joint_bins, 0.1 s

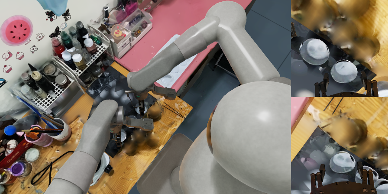R joints 94 27 -111 -96 -34 -59 49, 373 -66 30, 0 0 -100, -70 71 0, 70. L joints -101 29 119 -103 -16 21 -63, 362 97 30, -1 0 -100, -70 71 1, 69. Camera 144 181 939, 25 -30 -92, -77 -64 0

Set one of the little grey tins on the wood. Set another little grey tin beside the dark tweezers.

126 126 128 130 126 128 127 254 129 127 129 128 130 129 129 255
